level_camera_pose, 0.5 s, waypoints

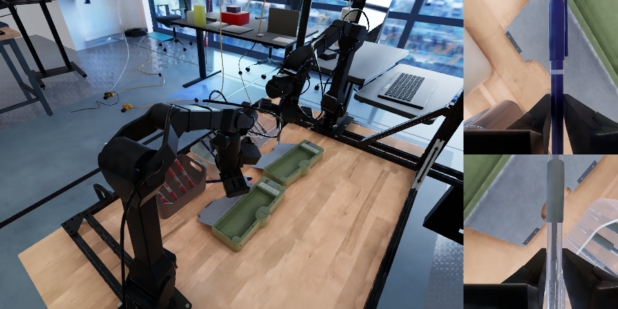R 177 510 778, -15 99 7, -98 -16 10, 10. L -12 518 513, -2 98 20, 29 20 -94, 8. Camera 629, 0 64 77, 100 0 0
R544628444485599507402484510010 L497630378498598520529520406008

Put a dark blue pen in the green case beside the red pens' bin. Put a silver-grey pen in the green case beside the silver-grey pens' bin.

R548632431484599497409486538000 L502633370508598520556513418000
